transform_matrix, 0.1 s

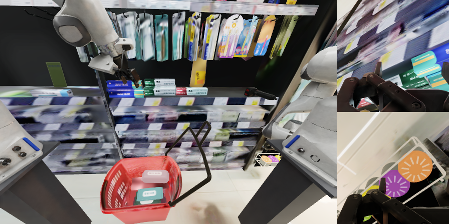R 281 -861 -443, 10 -10 -99, 70 71 0, 87. L 279 182 114, 40 -19 -90, 54 84 7, 88. Camera -306 2 268, 88 -3 -48, -2 -100 1
right matrix: -0.704 0.702 0.104 0.281 0.695 0.712 -0.102 -0.861 -0.146 0.000 -0.989 -0.443; gripper: 0.087
left matrix: -0.736 0.543 0.404 0.279 0.515 0.837 -0.187 0.182 -0.439 0.070 -0.896 0.114; gripper: 0.088

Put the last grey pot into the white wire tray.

right matrix: -0.703 0.703 0.104 0.281 0.695 0.711 -0.105 -0.863 -0.148 -0.001 -0.989 -0.445
left matrix: -0.737 0.543 0.404 0.279 0.514 0.837 -0.187 0.182 -0.439 0.070 -0.896 0.115; gripper: 0.087
